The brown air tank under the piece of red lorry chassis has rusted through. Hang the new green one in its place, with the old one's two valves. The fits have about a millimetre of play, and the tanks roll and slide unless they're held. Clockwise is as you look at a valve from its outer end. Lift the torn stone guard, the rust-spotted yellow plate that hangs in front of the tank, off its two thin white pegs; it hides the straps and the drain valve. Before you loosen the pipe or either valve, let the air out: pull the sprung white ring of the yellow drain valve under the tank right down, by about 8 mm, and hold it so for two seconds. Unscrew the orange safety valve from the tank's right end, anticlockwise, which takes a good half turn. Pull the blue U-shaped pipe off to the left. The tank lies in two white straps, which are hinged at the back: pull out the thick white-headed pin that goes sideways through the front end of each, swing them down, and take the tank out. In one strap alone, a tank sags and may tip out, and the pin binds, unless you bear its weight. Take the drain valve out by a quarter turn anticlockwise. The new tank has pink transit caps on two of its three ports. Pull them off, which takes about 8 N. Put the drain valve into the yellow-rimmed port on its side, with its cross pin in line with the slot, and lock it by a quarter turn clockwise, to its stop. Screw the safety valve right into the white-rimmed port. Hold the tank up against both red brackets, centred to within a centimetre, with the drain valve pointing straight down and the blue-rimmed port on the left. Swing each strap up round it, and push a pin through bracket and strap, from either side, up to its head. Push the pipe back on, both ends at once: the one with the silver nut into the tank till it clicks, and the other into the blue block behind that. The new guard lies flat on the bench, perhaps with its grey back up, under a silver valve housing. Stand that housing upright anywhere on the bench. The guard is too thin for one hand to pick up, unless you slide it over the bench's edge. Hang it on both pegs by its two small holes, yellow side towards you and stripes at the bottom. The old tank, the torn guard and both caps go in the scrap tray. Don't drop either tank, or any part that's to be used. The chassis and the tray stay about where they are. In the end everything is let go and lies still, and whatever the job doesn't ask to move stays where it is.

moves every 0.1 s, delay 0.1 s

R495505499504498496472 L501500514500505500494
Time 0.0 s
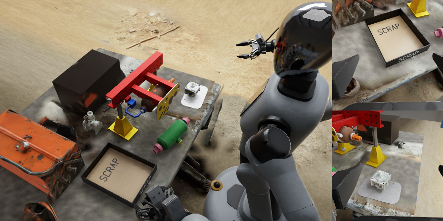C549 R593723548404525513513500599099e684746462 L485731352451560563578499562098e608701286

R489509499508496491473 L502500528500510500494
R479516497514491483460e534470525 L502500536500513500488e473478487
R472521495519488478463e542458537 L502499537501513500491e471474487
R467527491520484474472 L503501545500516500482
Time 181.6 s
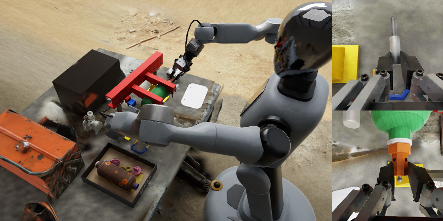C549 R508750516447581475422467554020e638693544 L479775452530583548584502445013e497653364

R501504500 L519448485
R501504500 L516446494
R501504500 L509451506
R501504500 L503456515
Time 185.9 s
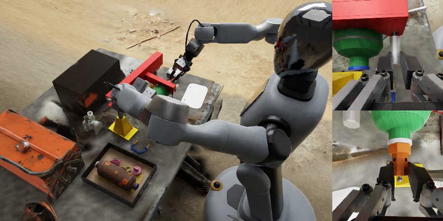C549 R508750516447581475422467554020e638693544 L491743460533581548582501442013e503637356

R501504500 L502499502
R501504500
R501504500 L501499501
R501504500 L501499501
R501504500 L501499501
R501504500
R501504500
R501504500
R501504500
R501504500
R501504500
R501504500
R501504500 L501500501500500500516
R501504500 L501500501500500500516
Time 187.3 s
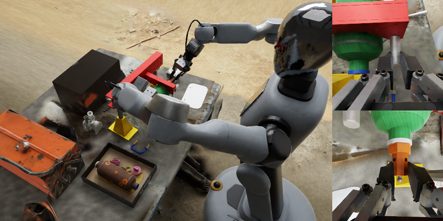C549 R508750516447581475422467554020e638693544 L492743461533581548582501442014e503637357

R501504500 L501500500500500500513
R501504500 L498501498
R501504500 L497501498
R501504500 L496501498
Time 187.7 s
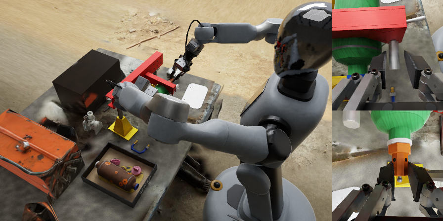C549 R508750516447581475422467554020e638693544 L493742462534581548581501442027e504637357

R501504500 L496501498
R502500500 L493492492
R503497499 L489484487
R503497499 L481499475497498502500
R502498499 L476520464494498502500
L477542459491498501500
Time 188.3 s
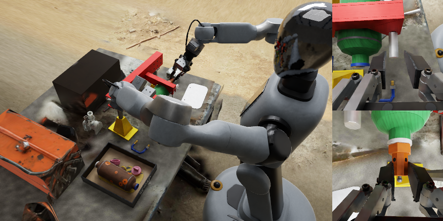C549 R509750516448581475423467554020e638693544 L489740456533582546581500442027e504637354

L477552463491498501500
L482561473491498501500e486528508
L484564482491498502500e484533514
L488561489492499502500
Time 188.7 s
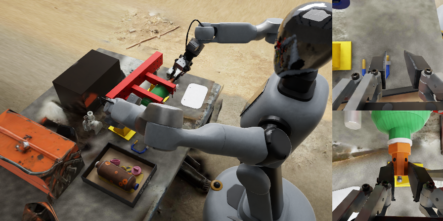C549 R509750516448581475423467554020e638693544 L482762444531588537582495443027e500644356

L488558491493499502500
L489545492494499501500
L491533490495499501500
L492515494
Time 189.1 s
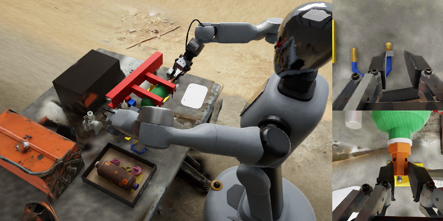C549 R509750516448582475422467554020e638692544 L480782442530591530583491444027e496655364

L494506495
L495502495
L496502495
L497502495
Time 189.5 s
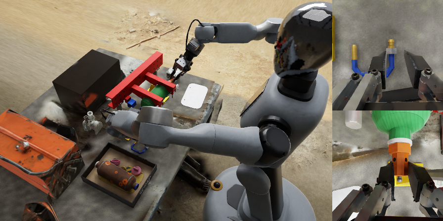C549 R509750516448582475422467554020e638692544 L479784442529591529583491445027e495657366

L497502495
L496502495
L496502495
L497502495
L497502495
L496502495
L496502495
L497502495
L497511494
L496520493
L496528491
L495530491
L495524492
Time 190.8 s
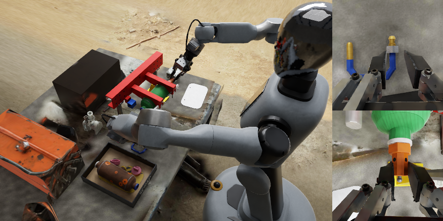C549 R509750516448582475422467554020e638692544 L479791441530591529583491444027e495661367

L496518494
L495509495499499501473
L496504495499499500473
L496502495499499500482
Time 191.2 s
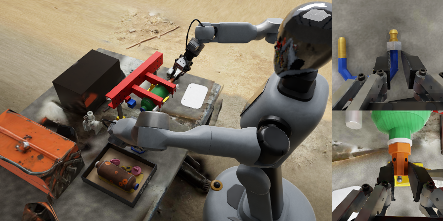C549 R509750516448582475422467554020e638692544 L479797441530591529583491445014e494665368

L496502495499500501492
L496502495499500501492
L496502495499500500492
L497502495
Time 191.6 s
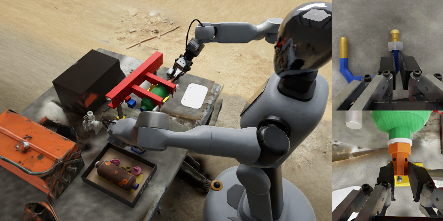C549 R509750516448582475422467554020e638692544 L479797440530591529583491445009e494665368

L497502496
L497502496
L497502495
L497502495
L497502495
L497502495
L497502495
L498502496
L498502497
L499501497
L499501497
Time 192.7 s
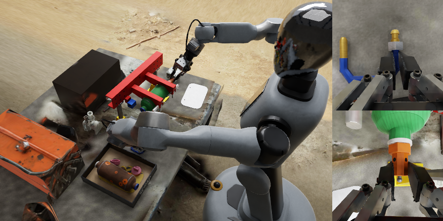C549 R509750516448582475422467554020e638692544 L478797440530591529583491445009e494665368

L499501497
L499501497
L499501497
L500501497
L500501498
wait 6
L500492499
L500482499
L498466504
L496455509502500501491
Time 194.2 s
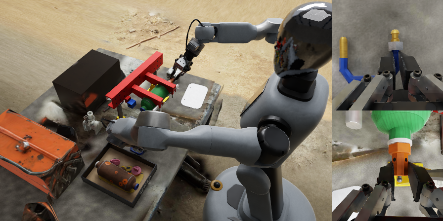C549 R509750516448582475422467554020e638692544 L478793438530592527583489445009e494662367

L488447514505500502491
L483444519506500501491
L478442523507500501491
L475440524507500502491e505487490
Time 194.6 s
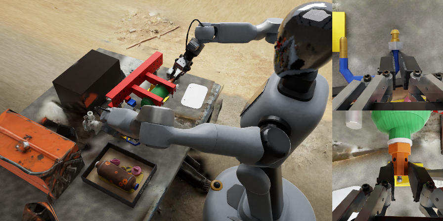C549 R509750516448582475422467554020e638692544 L474774441529591530583492445009e497653363

L484442526507501503491e505487490
L493446529507500503491
L502459525506501502491
L505471519504501501491
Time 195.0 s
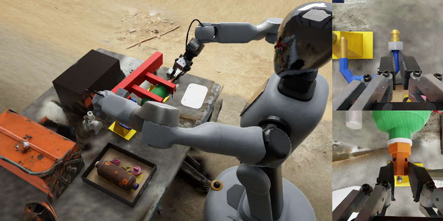C549 R509750516448582475422467554020e638692544 L468754449525590537583499445009e499647360

L505485511
L503491508
L502495506
L502495505
